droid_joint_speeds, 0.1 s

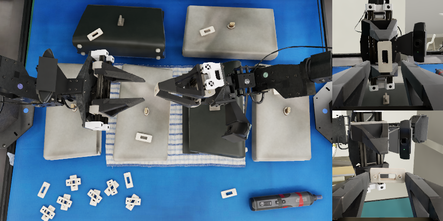R joints -6 9 42 -18 -63 -80, -4 24 241, -18 97 18, 0 -19 98, 38. L joints 0 -6 63 1 -69 0, -4 72 245, -1 -98 20, -100 1 -1, 33. Camera -159 12 778, 21 1 -98, 1 -100 -1

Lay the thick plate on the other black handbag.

[0.00, 0.00, 0.00, 0.00, 0.00, 0.00, 0.55, 0.02, -0.02, -0.01, 0.02, 0.03, -0.02, 0.46]
